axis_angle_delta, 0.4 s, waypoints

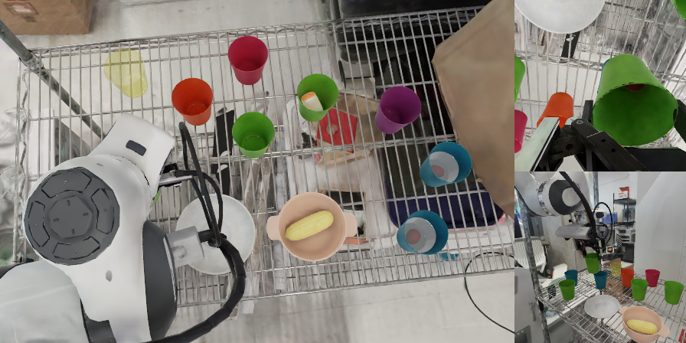R 703 161 190, 31 10 -95, -22 97 3, 74. Camera 531 -2 855, 25 -2 -97, -8 -100 0

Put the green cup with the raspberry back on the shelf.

position: 9.3 11.7 -2.2; rotation: -0.21 -0.41 0.89 4.8; gripper: 3.4
